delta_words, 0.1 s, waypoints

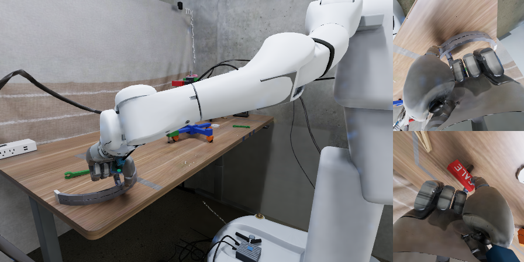R 79 278 1403, 16 97 20, 82 -1 -58, 10, tips -44 -152 230, -43 -168 230, -20 -142 134, 1 -143 131, 21 -149 123. L -207 311 538, 0 100 1, -86 0 51, 6, tips -60 157 215, -60 171 215, -32 149 122, -11 151 120, 9 157 112. Camera 329, 0 27 96, 100 0 0

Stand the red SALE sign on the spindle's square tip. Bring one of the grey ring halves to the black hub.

R left 1 up 49 near 9 tipaway 0 close 10 L right 11 up 40 away 9 ccw 1 close 6
